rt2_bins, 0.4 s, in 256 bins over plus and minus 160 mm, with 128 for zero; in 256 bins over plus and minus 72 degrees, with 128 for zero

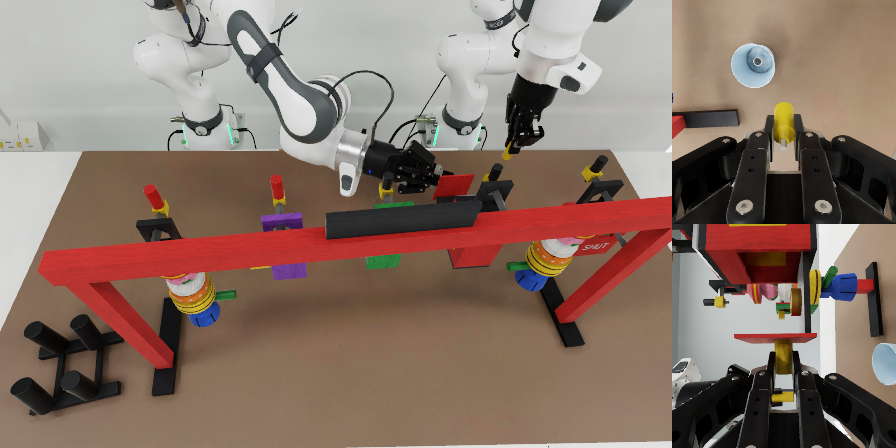R 505 202 267, 39 92 -1, 0 -1 -100, 19. L 424 354 281, 4 6 -100, -100 -2 -5, 18. Camera 1047 -42 876, -58 3 -81, 3 100 2

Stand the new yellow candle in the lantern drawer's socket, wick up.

0 128 128 128 128 128 128 255 181 74 169 132 124 67 255
